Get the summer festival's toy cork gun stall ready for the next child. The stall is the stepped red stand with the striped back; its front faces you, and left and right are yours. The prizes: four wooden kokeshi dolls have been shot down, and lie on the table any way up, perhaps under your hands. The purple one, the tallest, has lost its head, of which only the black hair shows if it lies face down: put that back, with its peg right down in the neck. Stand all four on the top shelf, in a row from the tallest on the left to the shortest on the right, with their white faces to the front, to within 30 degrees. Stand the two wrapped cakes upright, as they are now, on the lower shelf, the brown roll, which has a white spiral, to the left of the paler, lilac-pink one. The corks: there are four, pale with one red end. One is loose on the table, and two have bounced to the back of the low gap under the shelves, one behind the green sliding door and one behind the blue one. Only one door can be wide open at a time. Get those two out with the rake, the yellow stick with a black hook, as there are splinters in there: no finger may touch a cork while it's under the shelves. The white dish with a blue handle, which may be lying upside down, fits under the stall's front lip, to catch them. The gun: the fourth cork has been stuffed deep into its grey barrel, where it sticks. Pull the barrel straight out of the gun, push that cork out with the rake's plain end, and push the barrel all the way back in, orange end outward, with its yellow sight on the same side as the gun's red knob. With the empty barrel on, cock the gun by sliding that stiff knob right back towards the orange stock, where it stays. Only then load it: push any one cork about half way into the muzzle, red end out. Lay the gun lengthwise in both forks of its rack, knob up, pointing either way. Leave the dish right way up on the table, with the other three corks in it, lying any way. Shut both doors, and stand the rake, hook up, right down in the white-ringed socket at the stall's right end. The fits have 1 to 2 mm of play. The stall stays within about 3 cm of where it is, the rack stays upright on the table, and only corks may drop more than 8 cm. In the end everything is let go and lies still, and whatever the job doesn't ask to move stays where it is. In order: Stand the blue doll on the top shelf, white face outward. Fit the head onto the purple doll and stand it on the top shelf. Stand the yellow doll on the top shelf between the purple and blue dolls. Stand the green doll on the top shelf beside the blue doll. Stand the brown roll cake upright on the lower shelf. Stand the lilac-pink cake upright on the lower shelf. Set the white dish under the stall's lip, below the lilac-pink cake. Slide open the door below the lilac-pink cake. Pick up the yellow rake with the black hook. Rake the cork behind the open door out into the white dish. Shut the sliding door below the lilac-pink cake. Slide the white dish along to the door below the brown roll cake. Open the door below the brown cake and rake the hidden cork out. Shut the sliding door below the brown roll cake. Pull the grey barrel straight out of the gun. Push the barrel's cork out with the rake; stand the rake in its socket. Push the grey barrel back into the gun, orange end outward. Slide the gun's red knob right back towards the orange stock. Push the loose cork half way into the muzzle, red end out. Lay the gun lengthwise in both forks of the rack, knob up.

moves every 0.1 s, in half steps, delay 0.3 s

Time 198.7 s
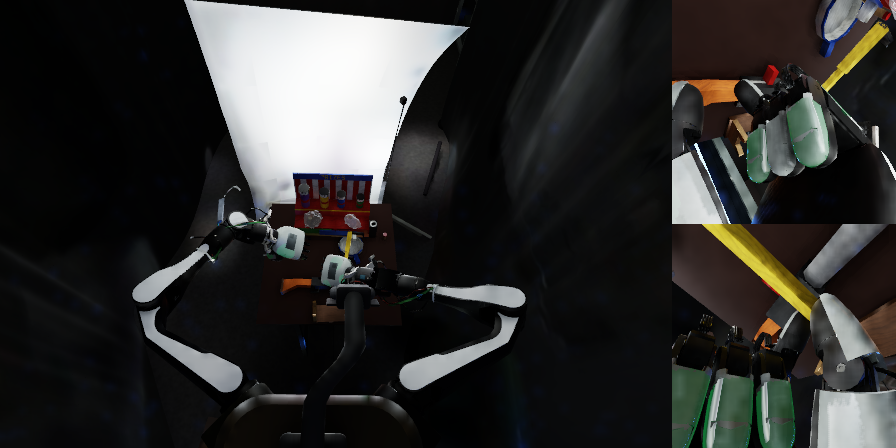C558 R507762363492595470592495460007 L462758382492596473600509502029

R494508504490498505495
R494510508488498505495
R492510500484502507495
R494512502488502505495
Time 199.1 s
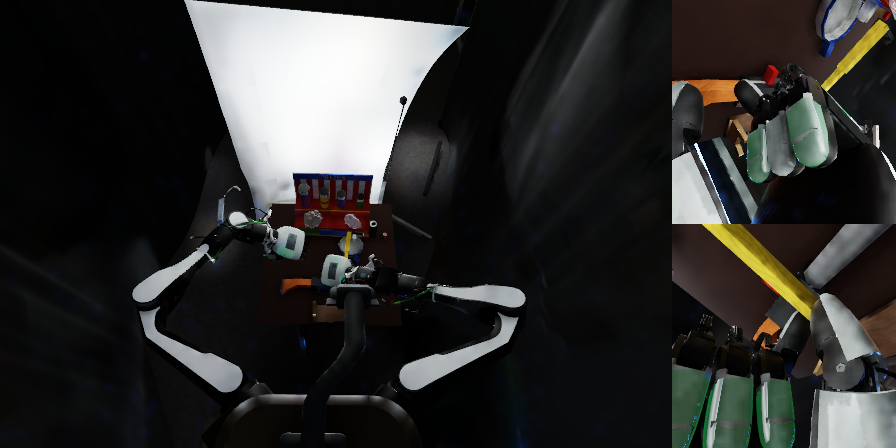C558 R507762363492595470592495461007 L462758382492596473600509502029

R496512506494502502495
R498510508
R498510508
R499510510
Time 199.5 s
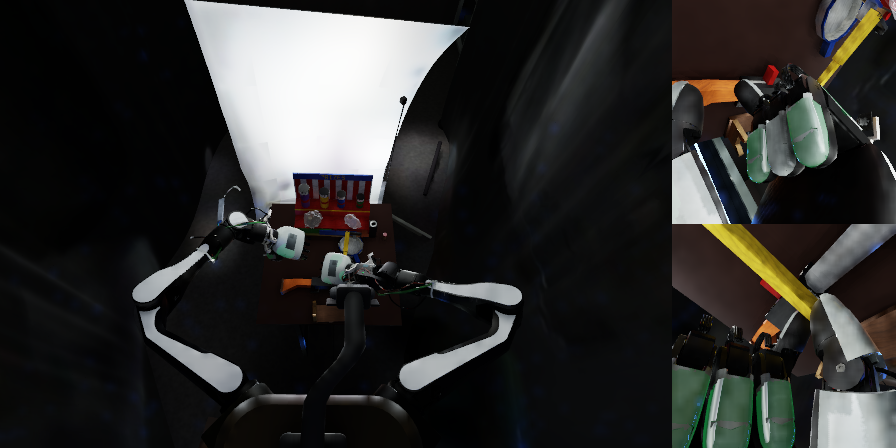C558 R507764365491593465593495463007 L462758382492596473600509502029

R498508508
R498508508
R501510512
R501508512
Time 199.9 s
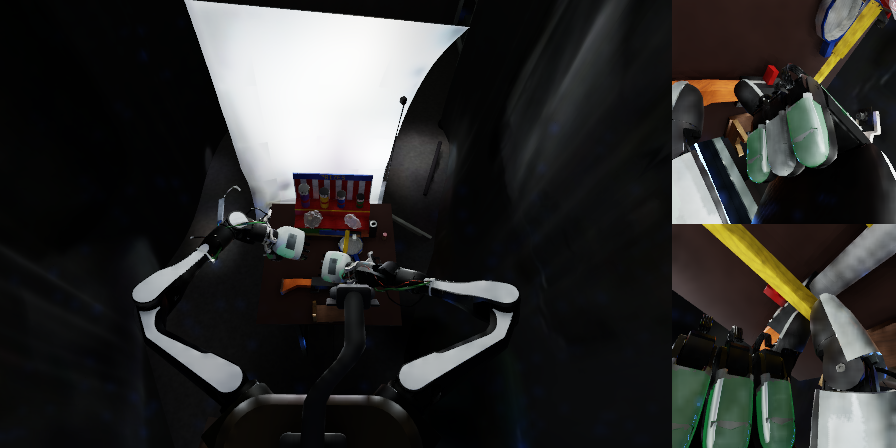C558 R507766366491593465593495463007 L462758382492596473600509502029

R503504516
R503502520
R501500520
R503500524
